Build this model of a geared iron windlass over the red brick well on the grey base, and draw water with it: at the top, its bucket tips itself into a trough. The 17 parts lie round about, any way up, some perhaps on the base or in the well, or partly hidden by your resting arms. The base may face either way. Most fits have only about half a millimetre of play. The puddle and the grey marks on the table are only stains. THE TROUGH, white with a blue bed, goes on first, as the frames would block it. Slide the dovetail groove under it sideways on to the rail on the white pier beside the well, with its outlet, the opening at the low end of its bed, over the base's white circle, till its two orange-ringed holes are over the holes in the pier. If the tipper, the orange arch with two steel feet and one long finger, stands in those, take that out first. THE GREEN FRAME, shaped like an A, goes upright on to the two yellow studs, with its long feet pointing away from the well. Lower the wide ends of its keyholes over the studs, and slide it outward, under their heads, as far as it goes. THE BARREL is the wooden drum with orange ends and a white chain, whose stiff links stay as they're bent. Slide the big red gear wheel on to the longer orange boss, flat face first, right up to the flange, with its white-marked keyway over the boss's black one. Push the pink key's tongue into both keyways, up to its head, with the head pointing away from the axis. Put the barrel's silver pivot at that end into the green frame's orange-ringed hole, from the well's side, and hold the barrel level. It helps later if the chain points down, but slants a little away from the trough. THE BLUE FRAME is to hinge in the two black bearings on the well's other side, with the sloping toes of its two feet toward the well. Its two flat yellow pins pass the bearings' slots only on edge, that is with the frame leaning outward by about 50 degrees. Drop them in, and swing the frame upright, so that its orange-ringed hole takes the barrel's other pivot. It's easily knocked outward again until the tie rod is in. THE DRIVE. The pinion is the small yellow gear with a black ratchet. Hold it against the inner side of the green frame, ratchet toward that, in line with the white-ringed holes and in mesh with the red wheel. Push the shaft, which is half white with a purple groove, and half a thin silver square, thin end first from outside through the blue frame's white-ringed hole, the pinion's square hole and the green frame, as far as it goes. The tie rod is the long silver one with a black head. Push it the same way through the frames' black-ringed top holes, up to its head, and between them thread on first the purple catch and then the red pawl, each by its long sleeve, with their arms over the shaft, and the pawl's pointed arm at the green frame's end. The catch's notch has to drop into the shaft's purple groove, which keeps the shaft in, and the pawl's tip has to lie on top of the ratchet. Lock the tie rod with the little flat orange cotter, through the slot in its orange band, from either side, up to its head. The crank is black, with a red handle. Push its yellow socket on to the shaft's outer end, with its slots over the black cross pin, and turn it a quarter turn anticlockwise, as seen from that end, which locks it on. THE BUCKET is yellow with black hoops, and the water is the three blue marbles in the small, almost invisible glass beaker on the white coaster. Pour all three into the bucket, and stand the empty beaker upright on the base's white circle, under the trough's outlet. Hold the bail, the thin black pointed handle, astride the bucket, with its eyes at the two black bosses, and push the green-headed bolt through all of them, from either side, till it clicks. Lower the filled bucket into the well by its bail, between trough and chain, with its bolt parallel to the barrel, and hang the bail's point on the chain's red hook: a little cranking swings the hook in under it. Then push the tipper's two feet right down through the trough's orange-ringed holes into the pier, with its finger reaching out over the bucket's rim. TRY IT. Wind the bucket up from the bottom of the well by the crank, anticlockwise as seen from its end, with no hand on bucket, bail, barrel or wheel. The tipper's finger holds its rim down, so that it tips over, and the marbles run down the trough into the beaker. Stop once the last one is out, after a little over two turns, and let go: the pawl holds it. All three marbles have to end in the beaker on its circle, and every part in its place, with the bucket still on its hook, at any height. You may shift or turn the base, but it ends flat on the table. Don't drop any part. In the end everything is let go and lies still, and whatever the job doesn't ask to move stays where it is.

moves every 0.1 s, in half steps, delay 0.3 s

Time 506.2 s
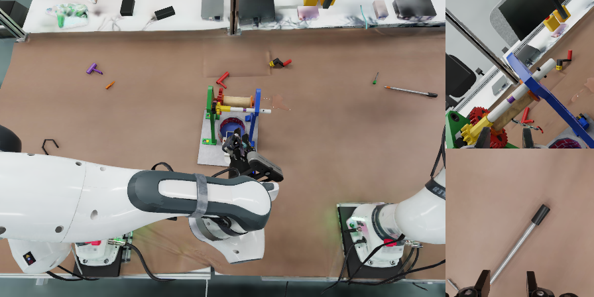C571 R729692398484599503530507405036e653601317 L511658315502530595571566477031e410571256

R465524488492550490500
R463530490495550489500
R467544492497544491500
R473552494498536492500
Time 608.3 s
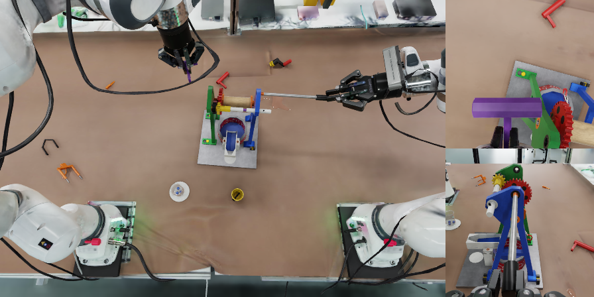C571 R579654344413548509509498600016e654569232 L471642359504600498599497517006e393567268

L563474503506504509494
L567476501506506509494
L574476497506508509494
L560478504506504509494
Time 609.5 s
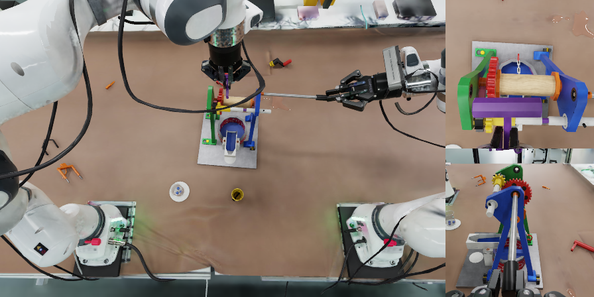C571 R579654344413548509509498600016e654569232 L501639344503600498600497496006e403572273

L545534516508500506494
L532528524508496503494
L522526532508494503494
L512524537511492502494
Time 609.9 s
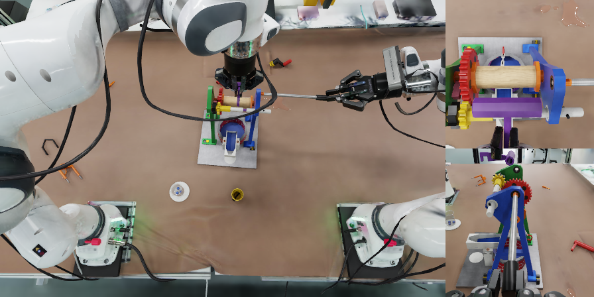C571 R579654344413548509509498600016e654569232 L510644339501600498599499490006e408574275

L507514536511492502494
L504514534511492502494
L502512533509492504494
L502512533509492504494
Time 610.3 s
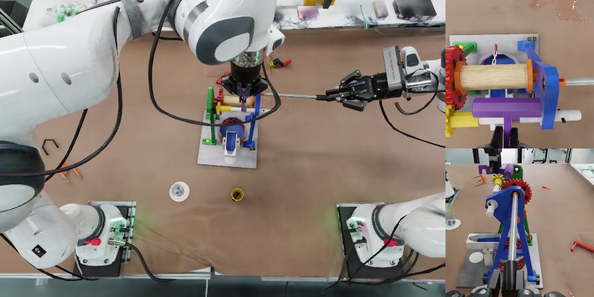C571 R579654344413548509509498600016e654569232 L513649338501600497599499489006e411576277

L502508533511492502494
L504508534511492502494
L504508534511492502494
L502510533511492502494
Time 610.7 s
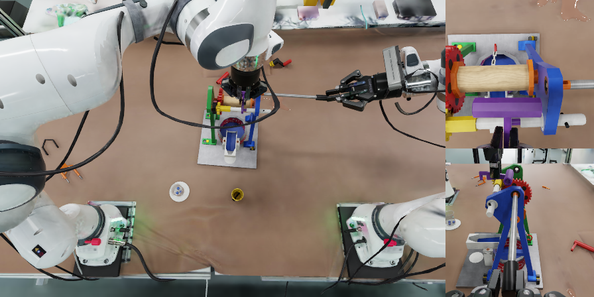C571 R579654344413548509509498600016e654569232 L513653338501600497599499489006e411576277

L502510533509494504494
L502504533508494503494
L502498533509494501494
L505494535509494501494
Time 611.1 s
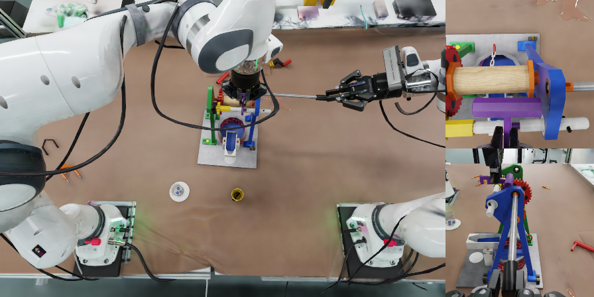C571 R579654344413548509509498600016e654569232 L513655338501600497599499489006e411576277

L504492534509494501494
L504492534509494501494
L504492534509494501494
L502492533508494503494
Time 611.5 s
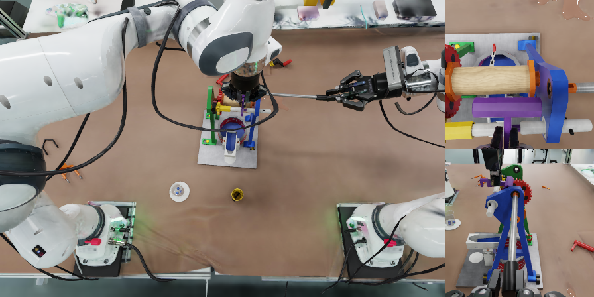C571 R579654344413548509509498600016e654569232 L513657338501600497599499489006e411576277

L502492533508494503494
L502490533508494503494
L502490533508494503494
L502490533508494503494
L502490533508494503494
L502490533508494503494
L503490531508494503494
L505492525504494501494
L504498515
L502500508
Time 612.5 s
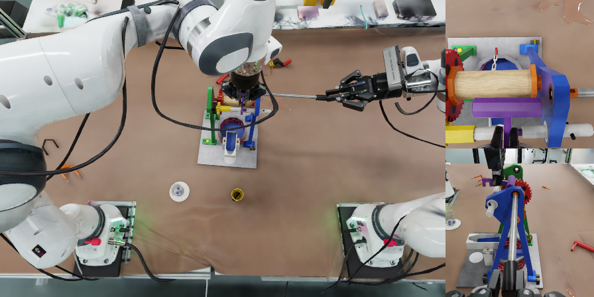C571 R579654344413548509509498600016e654569232 L513656340500600500599500490006e411576277

L501500506
L501498506
L501498506
L501498506
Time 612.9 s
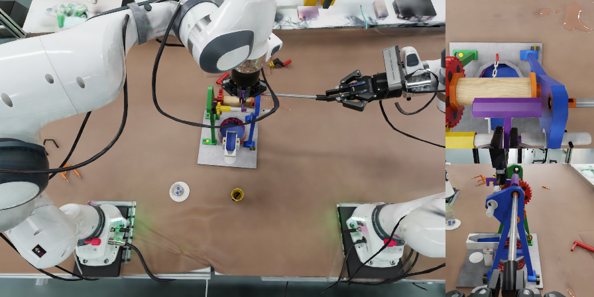C571 R579654344413548509509498600016e654569232 L513656342500600501600500491006e411577278

L502498504
hold
hold
hold
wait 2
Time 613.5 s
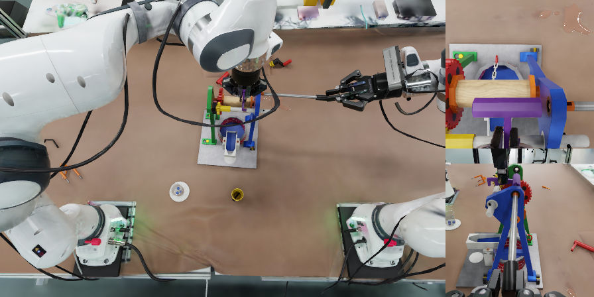C571 R579654344413548509509498600016e654569232 L514655342501600501600499492006e412577278

L501502498
L504504498
L507506497
L508508498
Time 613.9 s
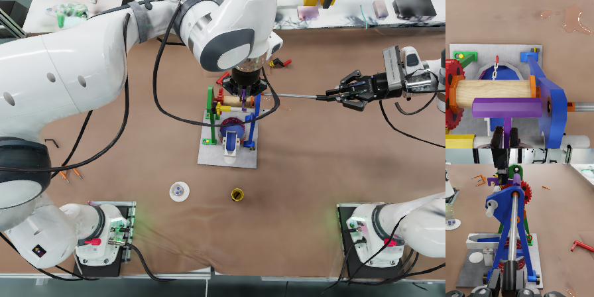C571 R579654344413548509509498600016e654569232 L513655342500600501600500492006e412577278

L509508497
L511508498
L508504498
L506502499
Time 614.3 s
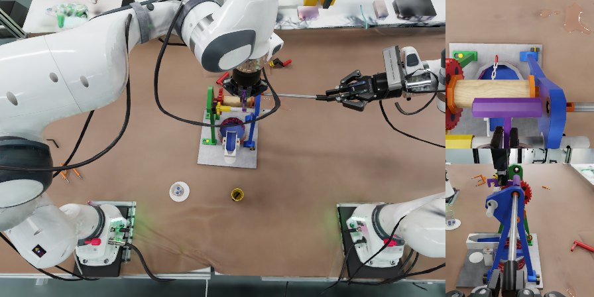C571 R579654344413548509509498600016e654569232 L514656342500600501600500492006e412578279

L506500499
hold
hold
hold
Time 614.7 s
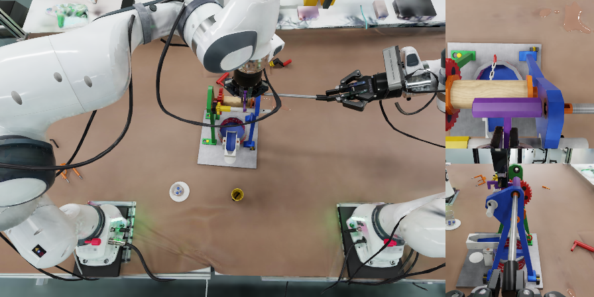C571 R579654344413548509509498600016e654569232 L515657342500600501600500492006e413578279

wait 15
R498500499
R496500499
R494500498
R491500499
R490500501
R488500499
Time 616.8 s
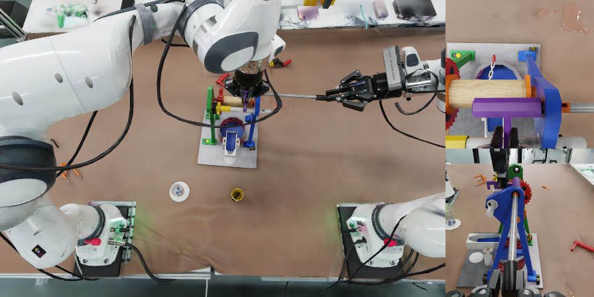C571 R579654344413548509509498600016e654569232 L515657342500600501600500492006e413578279

R487500501
R487500501
R486500503
R486500503
R483500503
R483502503
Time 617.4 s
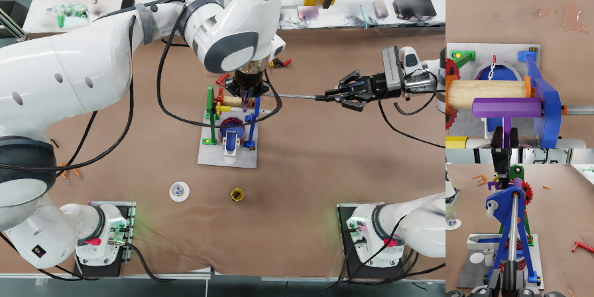C571 R579654344413548508508498600016e654569232 L515657342500600501600500492006e413578279

R482502502
R482502502
R482502502
R481502504
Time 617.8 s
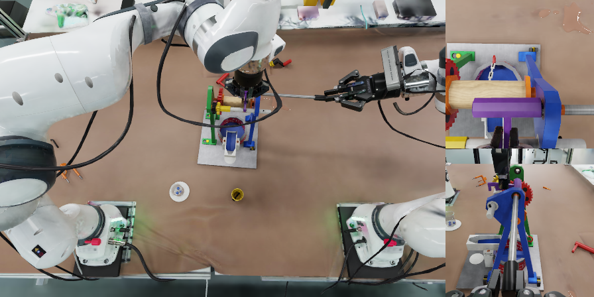C571 R578654344413548509508498600016e654569231 L515657342500600501600500492006e413578279

R483504503
R483504503
R483504503
R485504504
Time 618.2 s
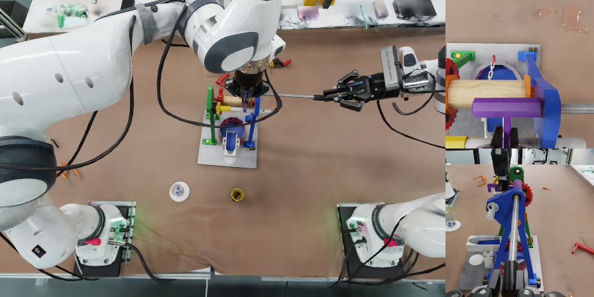C571 R577653344413548509509497600016e654569231 L515657342500600501600500492006e413578279

R485504504
R485504504
R485504504
R485504504
R486504503
R491504503
R498504503
R501504503
R502504504
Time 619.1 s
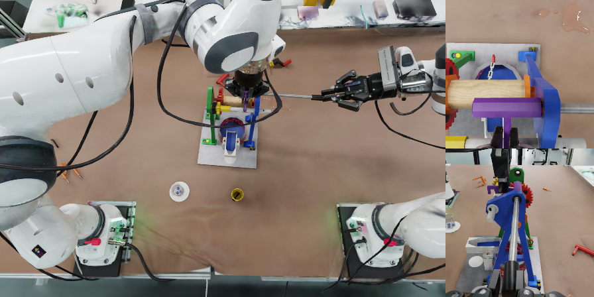C571 R575653344413548509509497600016e654569232 L515657342500600501600500492006e413578279

R502504504
R502504504
R502504504
R502504504
R502504504
R502502504
R502502504
R502500504
R502500504
R502498504
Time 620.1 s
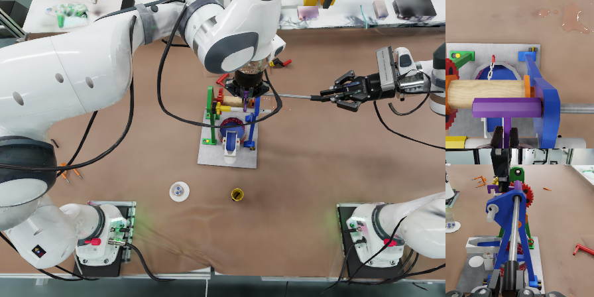C571 R575654344413548509509498600016e654568232 L515657342500600501600500492006e413578279

R495498504
R487498506
R481498507
R477498506
R474498507
R474496507
R471496507
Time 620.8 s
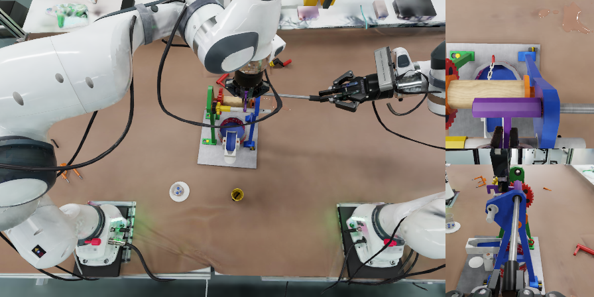C571 R574654344413548509509498600016e654568233 L515657342500600501600500492006e413578279

R468494505
R471494504 L505500496
R468494505 L508500496
R466492504 L511502495
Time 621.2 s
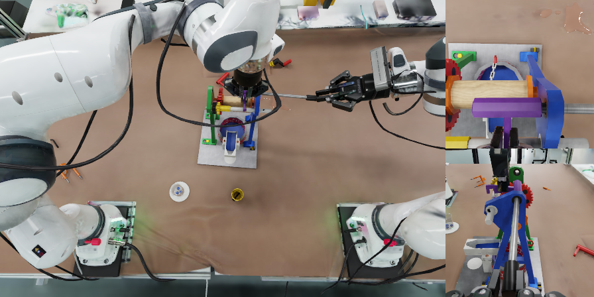C571 R572655344413549509509498600016e653568234 L514657342499600501600501493006e413578279

R466490504 L512502496
R462490503 L514502497
R462488503 L517502497
R460488502 L517502497
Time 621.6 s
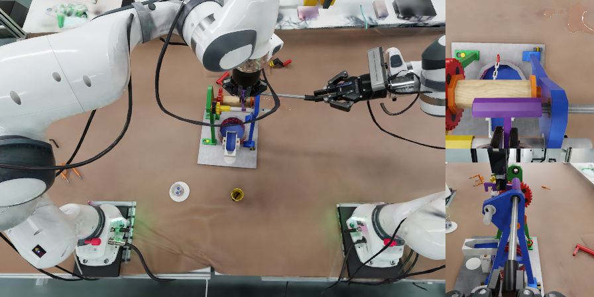C571 R570655345413549510510498600016e653568235 L513657342499600501600502493006e413578279

R460488502 L518502498
R460488502 L518502498
R460488502 L518502498
R461488500 L518504498
